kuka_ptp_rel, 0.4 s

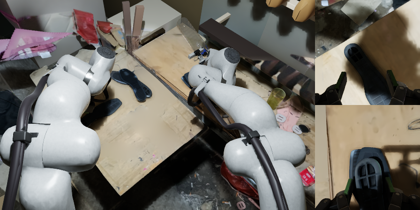R joints 15 54 -1 -73 23 145 -44, 799 -68 74, 28 30 -91, 69 -72 -3, 59. L joints 0 24 4 -110 27 123 -118, 579 428 122, -16 39 -91, 95 30 -4, 72. Camera -4 43 1206, 49 5 -87, 10 -99 0

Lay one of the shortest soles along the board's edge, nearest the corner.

R: PTP_REL {A1 -0.04, A2 0.15, A3 0.07, A4 0.12, A5 0.05, A6 0.08, A7 -0.02}
R: GRIP(7.9)
L: PTP_REL {A1 3.68, A2 -2.97, A3 -2.50, A4 -1.54, A5 -1.28, A6 4.66, A7 16.85}
L: GRIP(71.9)
